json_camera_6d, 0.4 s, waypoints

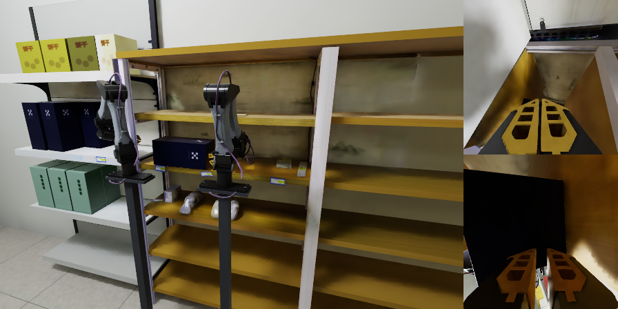R -103 22 1151, -77 17 61, 27 96 7, 11. L -534 -83 1326, 71 13 69, 23 -97 -5, 0. Camera 359, 0 -96 -26
{"right": {"position": [-0.103, 0.022, 1.151], "rotation": [0.579, -0.218, 0.786, 0.270, 0.960, 0.068], "gripper": 0.011}, "left": {"position": [-0.534, -0.083, 1.326], "rotation": [-0.664, -0.199, 0.721, 0.231, -0.971, -0.055], "gripper": 0.000}}

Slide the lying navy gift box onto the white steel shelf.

{"right": {"position": [-0.143, 0.005, 1.177], "rotation": [0.602, -0.269, 0.752, 0.281, 0.953, 0.116], "gripper": 0.010}, "left": {"position": [-0.532, -0.085, 1.325], "rotation": [-0.661, -0.201, 0.723, 0.235, -0.970, -0.054], "gripper": 0.000}}
